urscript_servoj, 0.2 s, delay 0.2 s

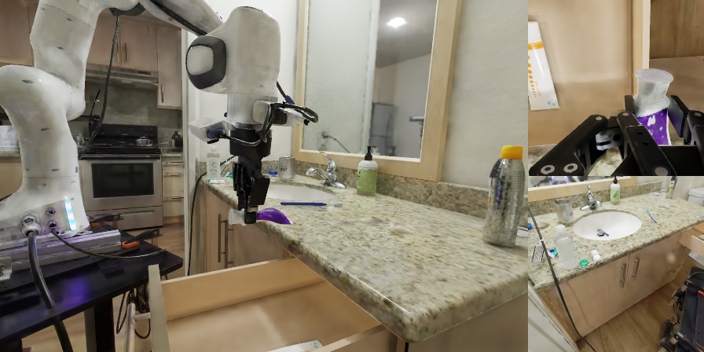R joints -39 17 -35 -126 21 134 -60, 163 -507 52, 5 9 -99, 51 85 10, 37. Camera -207 -820 192, 80 59 -14, 60 -80 3
servoj([-0.6759, 0.3026, -0.6179, -2.2000, 0.3658, 2.3441, -1.0435])
rq_move(147)

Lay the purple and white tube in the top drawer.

servoj([-0.8220, 0.4086, -0.5918, -2.1670, 0.4609, 2.3164, -1.2690])
rq_move(255)
